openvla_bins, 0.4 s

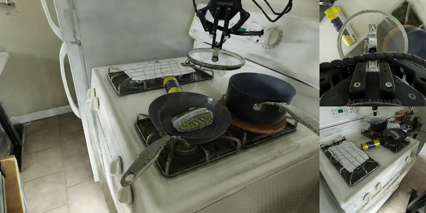R 162 -176 541, -3 85 53, 95 18 -24, 16. Camera 351, 3 -85 -53

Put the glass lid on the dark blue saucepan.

157 141 108 128 125 125 0
